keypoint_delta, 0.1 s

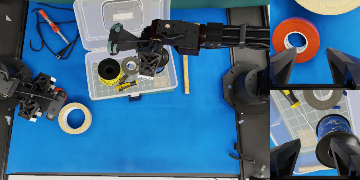R 67 646 226, -3 100 1, 15 0 99, 40. L -273 741 104, 14 99 -5, -38 1 -93, 40. Camera 793, 4 98 20, 100 -5 0

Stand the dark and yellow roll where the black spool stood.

R471506489498501496495501505 L494489502513497490517498498
